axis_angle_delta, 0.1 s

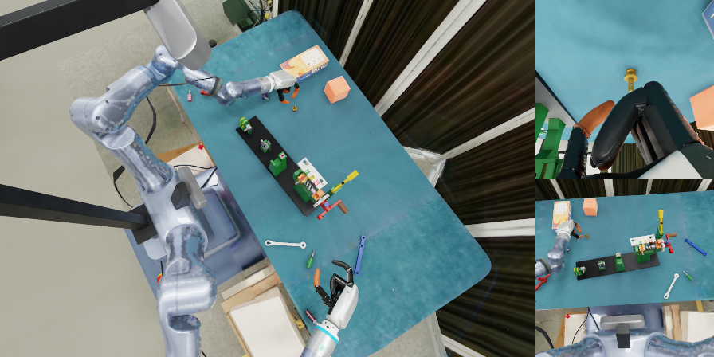R 302 -358 301, 10 100 0, 100 -10 0, 41, tips -39 90 119, -59 124 141, -43 77 79, -57 76 66, -73 78 56. L 561 225 68, 16 -63 -76, 97 26 -1, 23, tips 13 95 118, 35 121 141, 30 83 80, 44 81 69, 59 84 56. Camera 197 -224 1051, 12 20 -97, 87 -50 0

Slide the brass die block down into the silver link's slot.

right position: 0.0 0.0 0.0; rotation: -0.81 -0.57 -0.12 0.1; gripper: 4.2; thumb: 0.0 0.1 -0.1; index: 0.0 -0.1 0.0
left position: 0.6 -0.1 -1.7; rotation: -0.90 0.38 0.22 0.9; gripper: 2.0; thumb: 0.0 0.0 0.1; index: 0.0 0.1 0.0
